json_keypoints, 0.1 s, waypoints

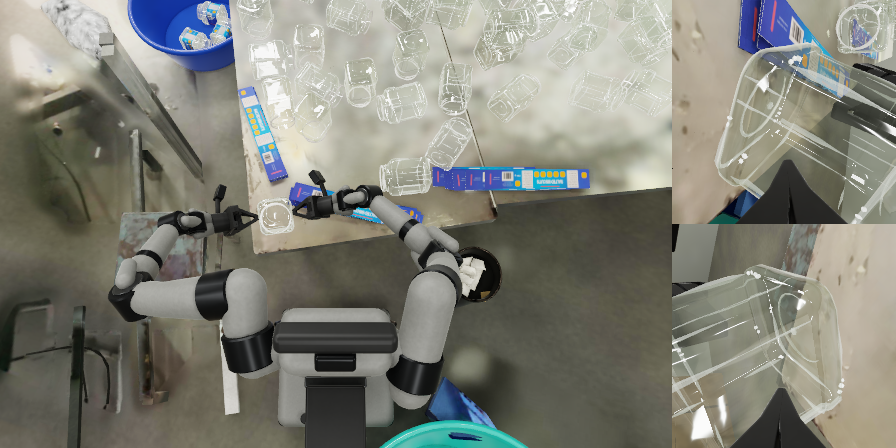R 401 125 96, -3 90 -44, 29 -41 -86, 0. L 380 243 102, 30 -83 -47, 0 -49 87, 0. Camera -33 -3 1320, 31 0 -95, 0 -100 0
{"right": {"points": [404.4, 17.1, 148.3, 398.1, 129.0, 104.4, 403.9, 120.8, 87.2]}, "left": {"points": [343.4, 342.9, 158.9, 379.8, 238.5, 111.0, 379.8, 248.4, 93.6]}}

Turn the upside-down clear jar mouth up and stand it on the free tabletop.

{"right": {"points": [391.3, 36.0, 141.7, 386.3, 148.6, 99.2, 387.5, 140.0, 81.1]}, "left": {"points": [337.6, 337.5, 156.3, 373.0, 235.5, 102.9, 368.2, 244.8, 85.8]}}
